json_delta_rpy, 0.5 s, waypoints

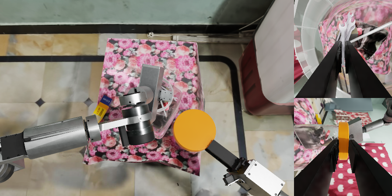R 325 -244 238, 63 78 0, 0 1 100, 19. L 497 -97 195, 37 -16 -91, -90 17 -40, 6. Camera 240 -89 917, 31 3 -95, 1 -100 -3

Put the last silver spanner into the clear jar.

{"right": {"position": {"x": 0.1, "y": 0.0, "z": 0.1}, "grip": 0.00}, "left": {"position": {"x": -0.2, "y": -0.2, "z": 0.8}, "rotation": {"roll": 0.3, "pitch": -0.3, "yaw": 0.0}, "grip": 0.29}}
